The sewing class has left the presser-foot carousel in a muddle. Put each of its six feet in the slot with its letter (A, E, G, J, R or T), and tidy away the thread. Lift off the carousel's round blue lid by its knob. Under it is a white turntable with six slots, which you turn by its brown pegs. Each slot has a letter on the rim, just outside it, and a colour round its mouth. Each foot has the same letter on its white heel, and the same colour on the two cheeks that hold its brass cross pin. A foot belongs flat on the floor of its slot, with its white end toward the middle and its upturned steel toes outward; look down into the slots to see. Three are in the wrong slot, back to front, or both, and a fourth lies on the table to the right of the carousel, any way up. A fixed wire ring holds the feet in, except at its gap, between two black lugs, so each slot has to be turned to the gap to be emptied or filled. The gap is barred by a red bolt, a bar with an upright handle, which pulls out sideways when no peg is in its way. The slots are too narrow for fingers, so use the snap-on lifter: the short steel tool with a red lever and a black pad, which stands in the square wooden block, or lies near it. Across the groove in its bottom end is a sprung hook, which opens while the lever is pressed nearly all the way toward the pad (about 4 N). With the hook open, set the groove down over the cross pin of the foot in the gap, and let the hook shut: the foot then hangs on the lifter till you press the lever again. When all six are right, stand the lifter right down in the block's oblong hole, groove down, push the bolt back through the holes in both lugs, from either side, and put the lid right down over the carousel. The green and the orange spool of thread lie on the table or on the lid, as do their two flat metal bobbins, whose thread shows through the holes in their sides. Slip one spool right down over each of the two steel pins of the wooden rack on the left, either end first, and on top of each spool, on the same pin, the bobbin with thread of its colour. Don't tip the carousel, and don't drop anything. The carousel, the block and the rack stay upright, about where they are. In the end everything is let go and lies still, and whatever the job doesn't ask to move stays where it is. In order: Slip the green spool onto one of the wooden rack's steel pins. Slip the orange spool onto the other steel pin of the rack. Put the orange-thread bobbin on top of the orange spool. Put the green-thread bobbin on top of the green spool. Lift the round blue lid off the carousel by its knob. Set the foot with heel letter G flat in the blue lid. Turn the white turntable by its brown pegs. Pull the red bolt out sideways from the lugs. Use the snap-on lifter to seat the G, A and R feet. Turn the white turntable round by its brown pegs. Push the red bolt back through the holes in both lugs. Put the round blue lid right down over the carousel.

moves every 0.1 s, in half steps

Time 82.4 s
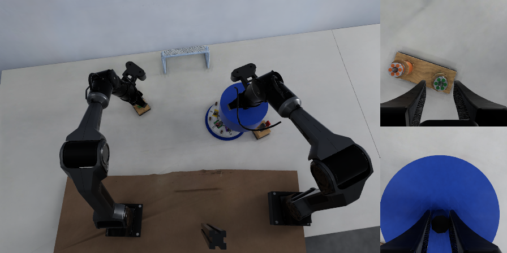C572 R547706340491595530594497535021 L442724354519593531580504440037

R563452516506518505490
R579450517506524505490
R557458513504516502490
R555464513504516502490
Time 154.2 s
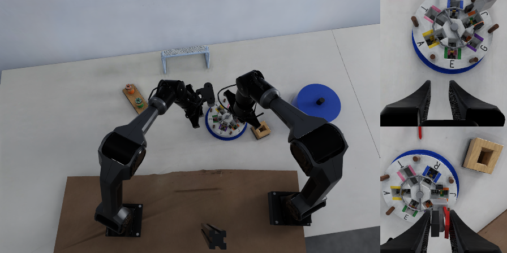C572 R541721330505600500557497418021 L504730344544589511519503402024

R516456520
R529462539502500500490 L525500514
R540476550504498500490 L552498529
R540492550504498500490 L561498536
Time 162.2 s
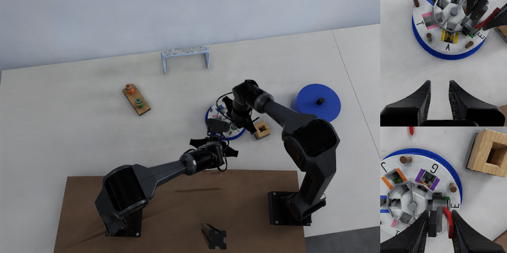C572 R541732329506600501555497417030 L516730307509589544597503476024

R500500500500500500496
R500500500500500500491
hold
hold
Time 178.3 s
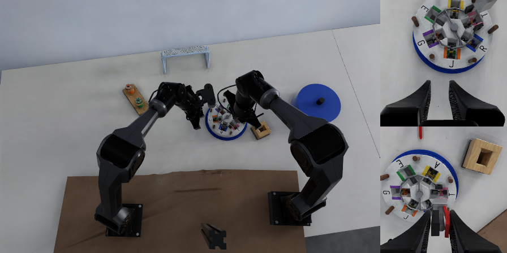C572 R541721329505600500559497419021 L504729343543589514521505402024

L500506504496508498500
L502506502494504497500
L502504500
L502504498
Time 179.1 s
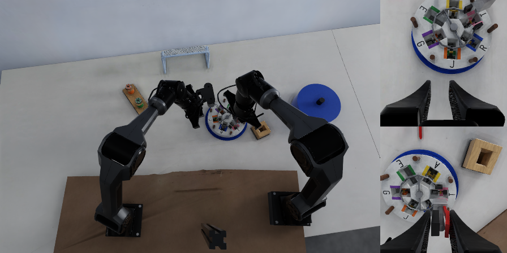C572 R541721329505600500559497419021 L504730343544589511519503402024

hold
hold
hold
R509478511
R516456522
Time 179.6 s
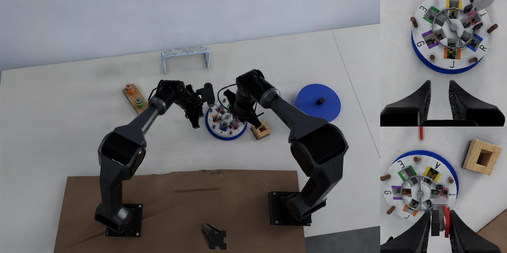C572 R541719331505600500558497419021 L504730343545589511519503402024

R529462539502500500490 L527498514
R538480548 L552498529
R540496548504500500490 L563498536
R538506544 L552526521
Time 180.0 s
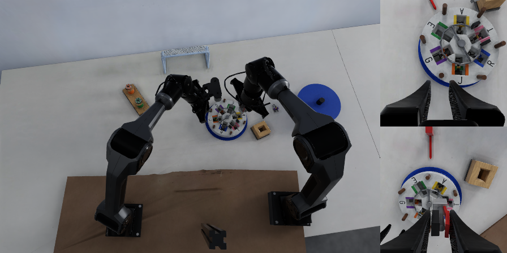C572 R547714338504600503558500419021 L511730348546588511519502402024

R533510539502498500490 L536554507
R525510530 L516550495499498506500
R518508524 L508528495502496504500
R509508513 L503510470504480502500
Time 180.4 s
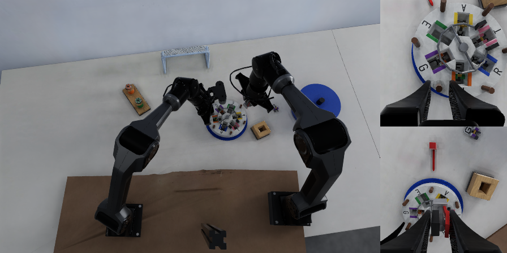C572 R551714343504600504559501419021 L514737347544589509520500402024

R503508506 L499504446504468500500
R502508502 L501498440504456500500
R502508500 L507494440502452498500
R502508500 L517492445502450498500
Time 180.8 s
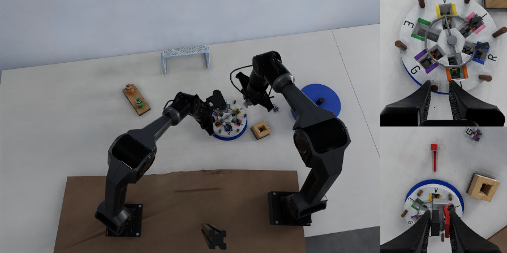C572 R551714344504600505559501419021 L513737337539590520543501410024

R502508500 L523492448502450498500
R502508500 L530492452504450498500
R500504500 L534490455504450496500
L542490460504448496500
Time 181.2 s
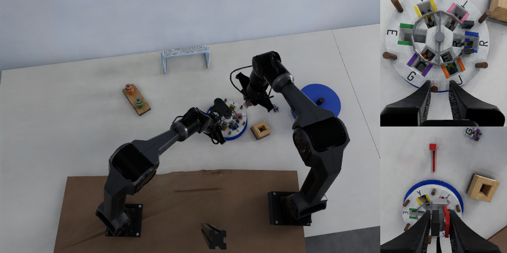C572 R551715344504600504559500419021 L517738327531590530566502425024

L545490464504448496500
L551490470504448496500
L554490477504450496500
L556492485502450496500
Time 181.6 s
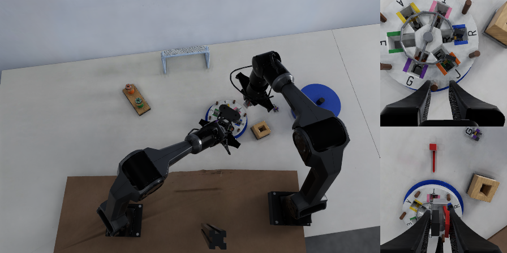C572 R551715344504600504559500419021 L525737321520590538585503448024

L557494491502450496500
L554494497502452498500
L550494502504456498500
L532494503504472498500
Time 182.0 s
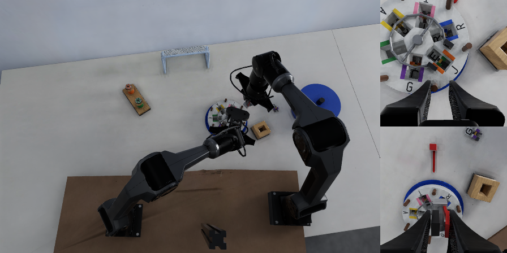C572 R551715344504600504559500419021 L534737319510590542596503472024

L518494502504486498500
L489476485
L471458469
L470458471
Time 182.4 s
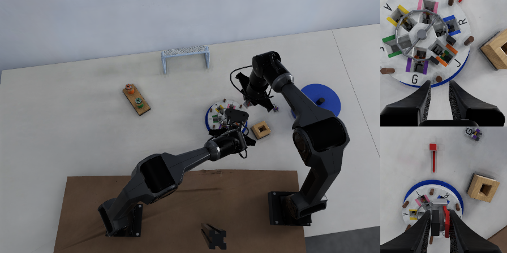C572 R551715344504600504559500419021 L532735316508590542597503477024

R482500474 L460466470
R466500451498502498490 L447480465
R457500438 L441488463
R455508438500502498490 L454486470504504498500
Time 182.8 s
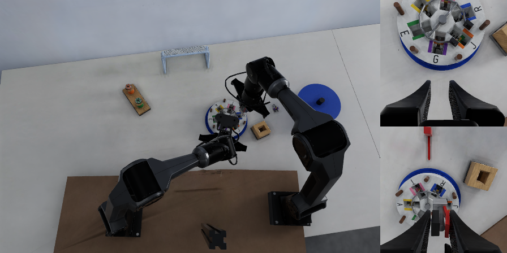C572 R546716336505600501559498419021 L522732310506590542597504477024

R463516447500502496490 L468486477506504497500
R470520457 L477486482506504497500
R482516472 L487488489506504497500
R493520487 L493488493504504496500
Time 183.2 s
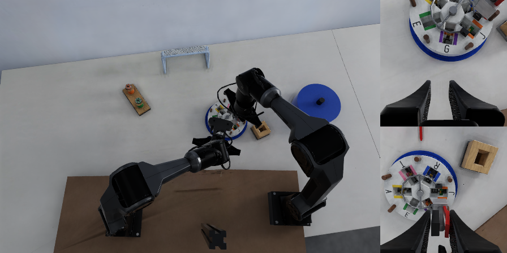C572 R541719330506600500558496419021 L518731307506590543597504477024

R500522496 L496490496504502496500
R502524500 L496490496504502496500
R502524500 L498490496504502496500
R502526498 L498490496504504496500
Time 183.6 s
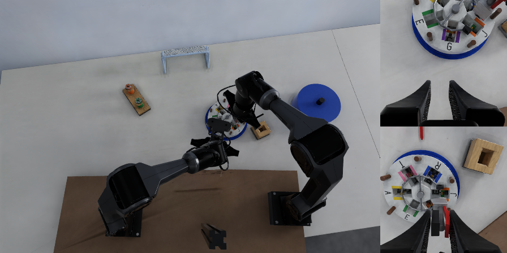C572 R540721330505600501558498418021 L516731307506590542597504477024

R504522498 L500490498504504496500
R504522498 L502492498506504497500
R504522498 L504492500506504497500
R504522498 L506492501504502496500
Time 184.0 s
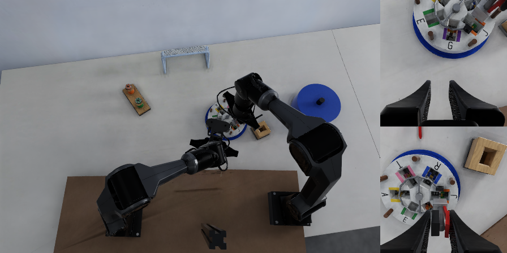C572 R541724330506600501558498418021 L516731306506590543597504477024

R504518496 L506492501504502496500
R504512496 L506490501504502496500
R504510496 L504492500
R504508496 L502496500
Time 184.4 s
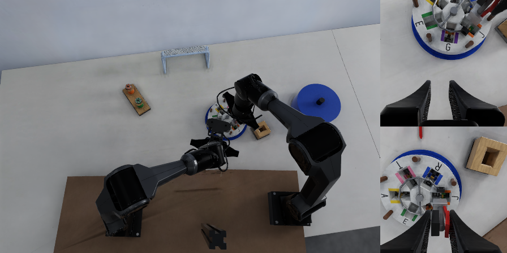C572 R540724330505600502558498418021 L517730306508589544597503476024

R504508496
R504508496
R502506498
R502504498
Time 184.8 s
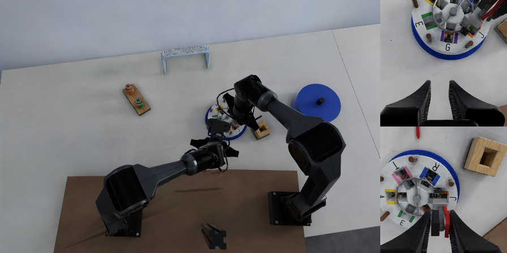C572 R541725329507600501558497418021 L517730306508589544597503476024

hold
hold
hold
hold
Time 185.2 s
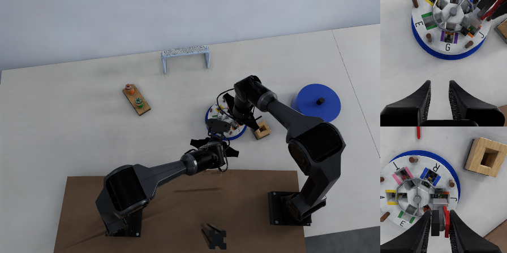C572 R541726329507600502558498419021 L517730306508589544597503476024

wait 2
R500502500
R500504500
R500510500
R500512500498502500490
R500514500
R500514500
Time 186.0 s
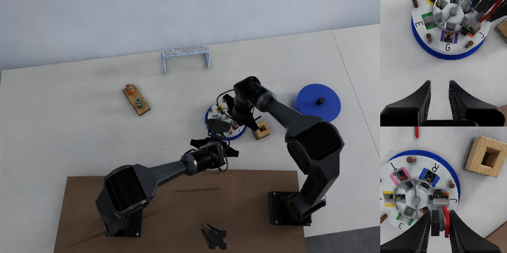C572 R541727329507600501558497418021 L517730306508589544597503476024

R500514500
R500514500498500502490
R500516500
R500516500
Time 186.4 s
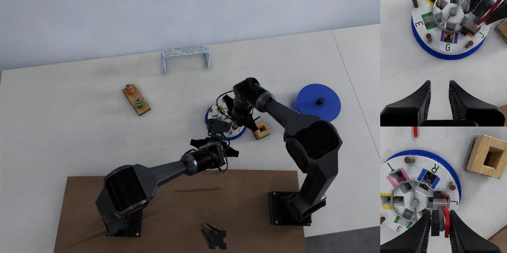C572 R541729329507600501558497418021 L517730306508589544597503476024

R498516498
R498514498
R498510498
R498506500
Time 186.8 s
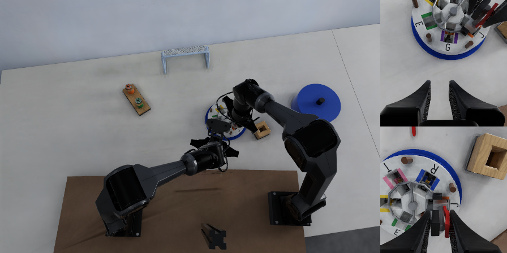C572 R541731329507600501558497418021 L517730306508589544597503476024

hold
hold
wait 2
R498500500498500502514
hold
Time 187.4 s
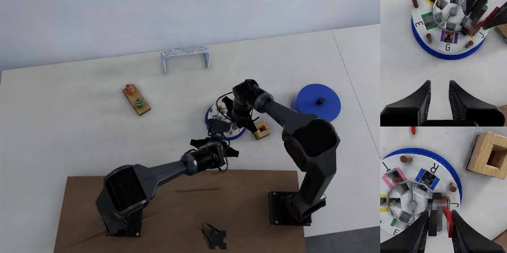C572 R541732329506600501558497419029 L517730306508589544597503476024

R500500500500502502496
R502498502500502502491
hold
hold
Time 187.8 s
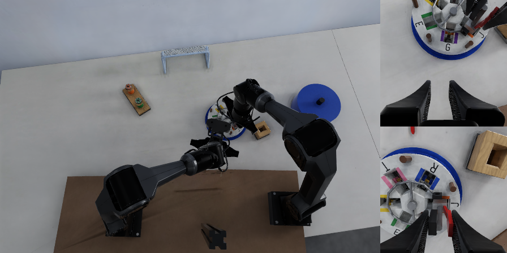C572 R541732329505600500557497418026 L517730306508589544597503476024

hold
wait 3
R500486500 L497500510500510500500
R500474500 L492500519500520500500
R500446500 L487498533502534500500
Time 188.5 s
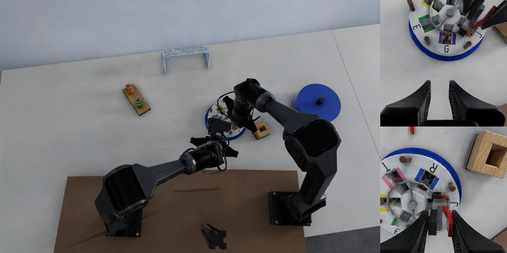C572 R541730329505600500557497418026 L516730308511589545595503469024

R498422500 L482500543500540500500
R498432500 L482500545500546500500
R500454498 L484500545500548500500
R502476496 L484498545500548500500
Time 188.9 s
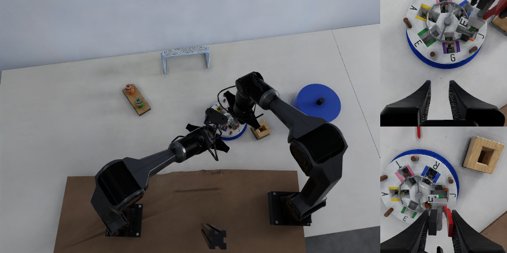C572 R541722329505600500557497418026 L512730317521589540584504447024

R500486498 L484498545500548500500
R500488500 L486498547500548500500
R498488502 L490496549502548498500
R498488502 L490500549500548498500
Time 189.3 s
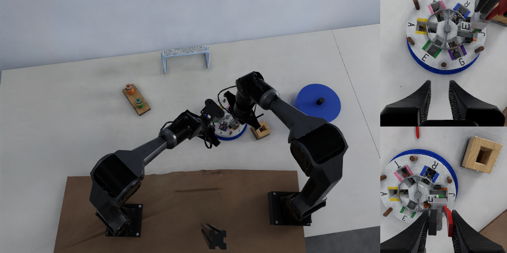C572 R541722329505600499557497418026 L509729325532589533567504426024

R498490502 L486504547498548500500
R500492500 L484506545498550502500
R500494500 L484506541498548502500
L492506527498534500500
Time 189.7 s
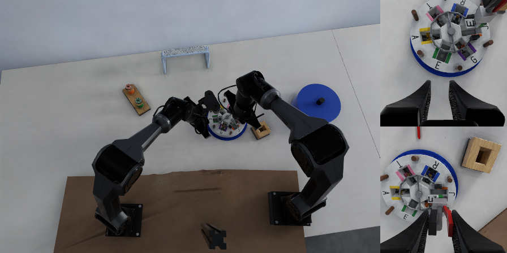C572 R541721329505600500557497418026 L506729334539589524546505411024

L492506523496528500500
L494506522496526500500
L494504522496526500500
L494504518496522498500
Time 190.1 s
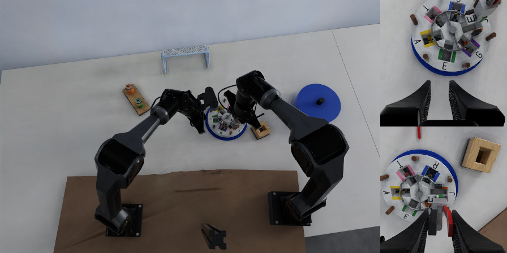C572 R541720329505600500557497418026 L505729339541589518532505405024

L495504516496518498500
L495504516496518498500
L495504514496516500500
L497504512496514500500
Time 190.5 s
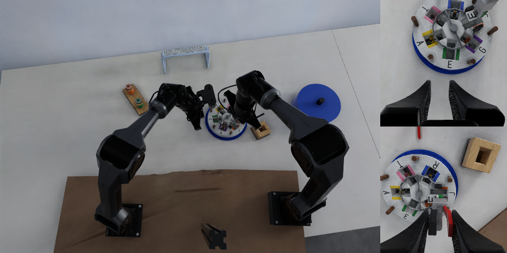C572 R541720329505600500557497418026 L504729342543589514523505403024

L497504508494512497500
L500506504494508497500
L500506502494504497500
L502504500
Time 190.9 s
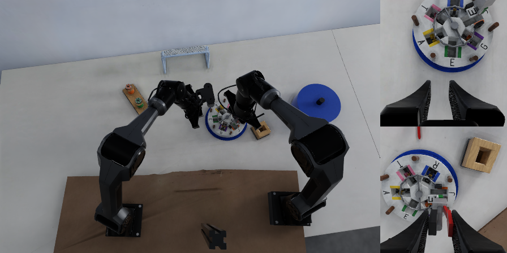C572 R541720329505600500557497418026 L503729343543589512519504402024

L502504500
L502504500
L502504500
hold
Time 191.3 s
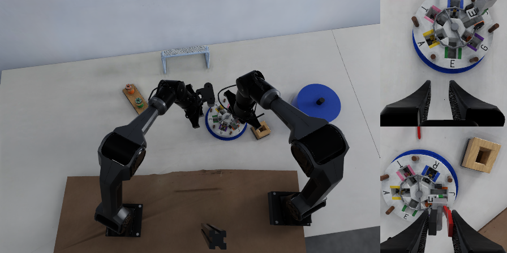C572 R541720329505600500557497418026 L504730343544589511519503402024

hold
hold
hold
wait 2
R521482508
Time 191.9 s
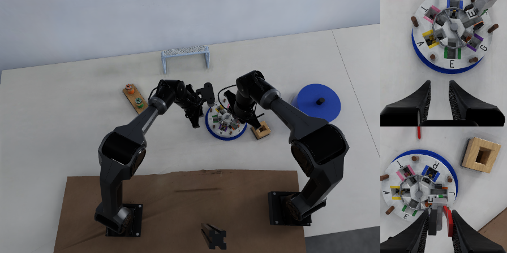C572 R541720329505600500557497418026 L504730343544589511519502402024

R543462516
R543462516
R555476519 L525498514
R566492524 L548498526
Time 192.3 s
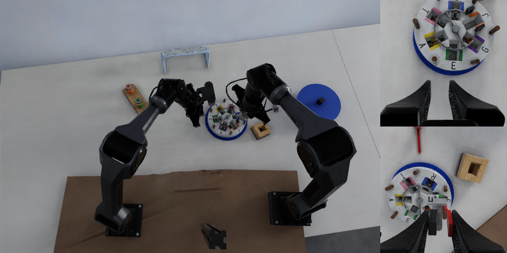C572 R549715333505600500557497418026 L505730345545589511519502402024

R578500529 L563498536
R574502529 L554526521
R566502524 L537554509
R547504516 L516548495500498504500
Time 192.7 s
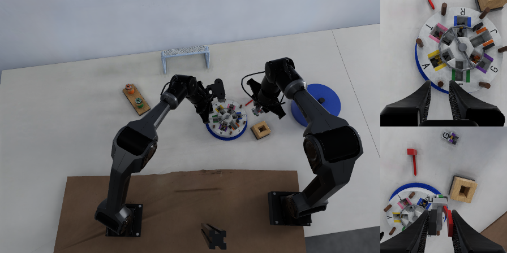C572 R561714337505600501557498418026 L513734348545589509518501402024

R533506511 L508528495504496502500
R518508506 L503508470504482502500
R508508503 L501502446504468500500
R502510500 L503494440504456500500
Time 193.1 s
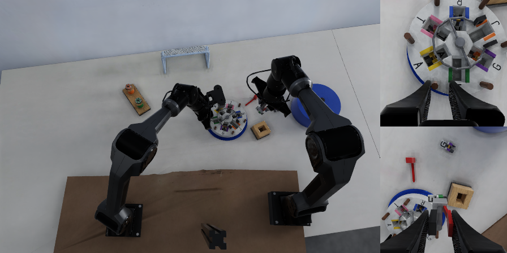C572 R564714338505600501557498418026 L513738343542590514530501404024

R498510498 L509492441504452498500
R498508498 L519490445502450498500
R498508500 L524490450502450496500
R500508500 L530490452504448496500
